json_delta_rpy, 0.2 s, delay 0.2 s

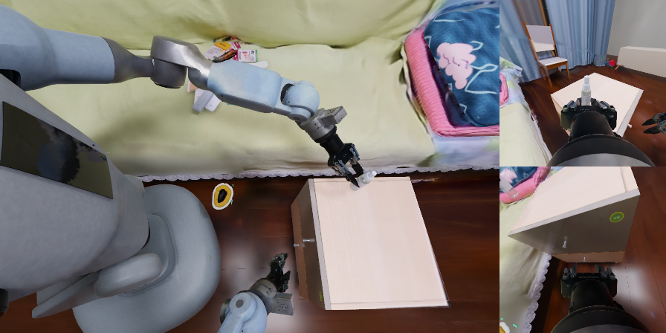R 398 -232 225, 58 20 -79, -23 -89 -39, 60. L 661 -101 446, 37 -78 -50, -91 -41 -3, 28. Camera 276 -199 1082, 14 38 -91, 93 -37 -1

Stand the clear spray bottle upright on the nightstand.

{"left": {"position": {"x": 1.0, "y": -0.8, "z": -15.2}, "rotation": {"roll": -0.3, "pitch": -0.2, "yaw": -0.1}, "grip": 0.00}}
